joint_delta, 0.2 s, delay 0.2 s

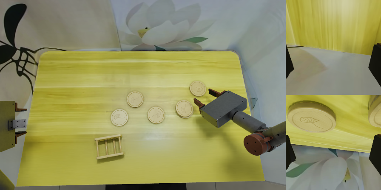R joints -1 94 -71 -100 -1 58 -22, 496 -233 67, 65 40 -65, -52 85 0, 72. L joints 62 98 -94 -120 15 130 90, 385 455 146, 29 1 -96, -96 -1 -29, 72. Camera 273 50 771, 31 -3 -95, -1 -100 3

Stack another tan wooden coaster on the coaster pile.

R499504483520528497527500
